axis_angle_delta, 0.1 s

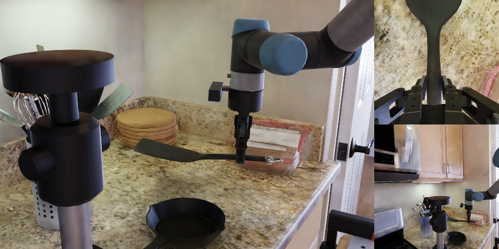R 540 -219 93, 2 3 -100, 40 -92 -2, 23. Camera 157 606 465, 51 -80 -32, -84 -54 0

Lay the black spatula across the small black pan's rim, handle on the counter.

position: 0.2 0.4 -0.6; rotation: 0.09 -0.07 0.99 20.4; gripper: 0.0
